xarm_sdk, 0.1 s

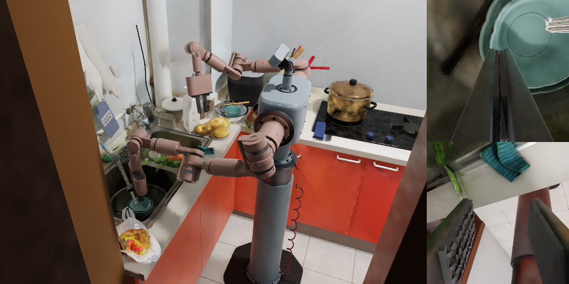R 445 -125 415, -23 29 -93, -45 -88 -16, 34. L 581 333 133, 3 -2 -100, 71 -70 3, 0. Camera -250 1457 1394, 31 -77 -56, -93 -37 0
right.set_servo_cartesian([445.0, -125.0, 415.1, -170.0, 19.6, -23.5])
right.set_gripper_position(354)
left.set_servo_cartesian([580.5, 332.9, 132.9, 178.1, -0.1, 45.3])
left.set_gripper_position(0)

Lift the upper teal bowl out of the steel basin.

right.set_servo_cartesian([446.5, -127.5, 416.5, -170.0, 19.5, -23.9])
right.set_gripper_position(357)
left.set_servo_cartesian([576.8, 331.6, 129.1, 178.1, 0.0, 44.9])
